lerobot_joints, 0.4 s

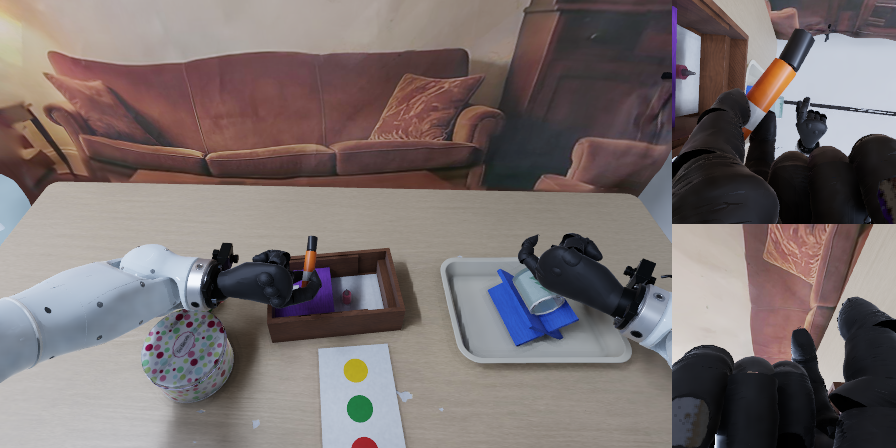R joints -90 -35 78 -74 -127 19 -55, 514 -373 181, 83 0 -56, -28 -86 -43, 33, tips 5 -127 191, 5 -169 193, -6 -136 119, 4 -134 105, 26 -135 103. L joints 33 -56 2 -55 101 26 72, 484 32 136, 45 -59 -67, -39 -81 44, 15, tips 21 139 188, 21 166 184, -1 143 106, 14 142 90, 39 133 86. Camera 89 -14 686, 69 0 -73, -1 -100 -1
{"right_j1.pos": -89.9, "right_j2.pos": -35.3, "right_j3.pos": 78.1, "right_j4.pos": -74.3, "right_j5.pos": -127.4, "right_j6.pos": 19.2, "right_j7.pos": -54.7, "right_grip.pos": 37, "right_thumb_x.pos": 5.3, "right_thumb_y.pos": -126.9, "right_thumb_z.pos": 191.2, "right_index_x.pos": 4.7, "right_index_y.pos": -168.9, "right_index_z.pos": 193.2, "right_middle_x.pos": -5.7, "right_middle_y.pos": -135.8, "right_middle_z.pos": 118.8, "right_ring_x.pos": 4.1, "right_ring_y.pos": -134.5, "right_ring_z.pos": 105.0, "right_little_x.pos": 25.6, "right_little_y.pos": -135.4, "right_little_z.pos": 102.9, "left_j1.pos": 33.2, "left_j2.pos": -55.6, "left_j3.pos": 1.9, "left_j4.pos": -54.9, "left_j5.pos": 100.8, "left_j6.pos": 26.0, "left_j7.pos": 72.0, "left_grip.pos": 16, "left_thumb_x.pos": 20.6, "left_thumb_y.pos": 138.6, "left_thumb_z.pos": 188.5, "left_index_x.pos": 21.3, "left_index_y.pos": 165.7, "left_index_z.pos": 184.2, "left_middle_x.pos": -1.5, "left_middle_y.pos": 142.7, "left_middle_z.pos": 106.0, "left_ring_x.pos": 14.2, "left_ring_y.pos": 142.4, "left_ring_z.pos": 90.1, "left_little_x.pos": 39.4, "left_little_y.pos": 133.1, "left_little_z.pos": 85.9}

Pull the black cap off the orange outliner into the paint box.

{"right_j1.pos": -86.8, "right_j2.pos": -44.8, "right_j3.pos": 81.5, "right_j4.pos": -82.7, "right_j5.pos": -107.6, "right_j6.pos": -3.4, "right_j7.pos": -35.5, "right_grip.pos": 38, "right_thumb_x.pos": 5.3, "right_thumb_y.pos": -126.9, "right_thumb_z.pos": 191.2, "right_index_x.pos": 4.7, "right_index_y.pos": -168.9, "right_index_z.pos": 193.2, "right_middle_x.pos": -5.7, "right_middle_y.pos": -135.8, "right_middle_z.pos": 118.8, "right_ring_x.pos": 4.1, "right_ring_y.pos": -134.5, "right_ring_z.pos": 105.0, "right_little_x.pos": 25.6, "right_little_y.pos": -135.4, "right_little_z.pos": 102.9, "left_j1.pos": 27.8, "left_j2.pos": -33.8, "left_j3.pos": 7.8, "left_j4.pos": -85.5, "left_j5.pos": 128.4, "left_j6.pos": 32.3, "left_j7.pos": 43.0, "left_grip.pos": 0, "left_thumb_x.pos": 20.2, "left_thumb_y.pos": 138.9, "left_thumb_z.pos": 188.5, "left_index_x.pos": 21.1, "left_index_y.pos": 166.2, "left_index_z.pos": 184.5, "left_middle_x.pos": -1.5, "left_middle_y.pos": 142.7, "left_middle_z.pos": 105.9, "left_ring_x.pos": 14.2, "left_ring_y.pos": 142.5, "left_ring_z.pos": 90.1, "left_little_x.pos": 39.4, "left_little_y.pos": 133.2, "left_little_z.pos": 85.8}
